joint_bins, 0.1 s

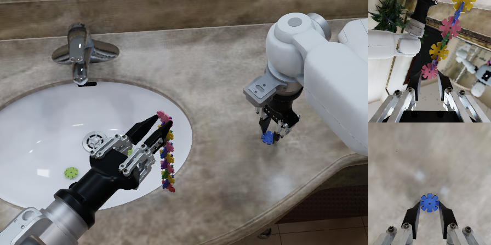R joints 11 62 -54 47 -15 17 -74, 619 -259 13, 0 0 -100, 83 56 0, 31. L joints 14 -34 51 -117 107 19 15, 503 -31 279, 72 -70 0, 64 66 -39, 31. Camera 82 -33 963, 52 -4 -85, -8 -100 0

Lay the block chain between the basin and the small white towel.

129 120 128 143 125 124 132 44 128 128 128 128 128 128 128 44
